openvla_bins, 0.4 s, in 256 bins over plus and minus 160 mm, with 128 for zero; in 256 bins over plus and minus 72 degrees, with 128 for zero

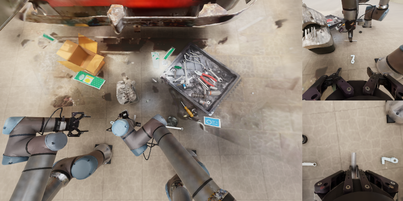R -135 174 754, 3 16 99, -99 -10 5, 16. L -418 158 659, 61 16 78, -7 99 -16, 88. Camera 819, -3 -16 -99

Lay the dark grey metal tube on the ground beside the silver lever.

128 129 129 127 128 127 0 128 128 128 128 128 128 254
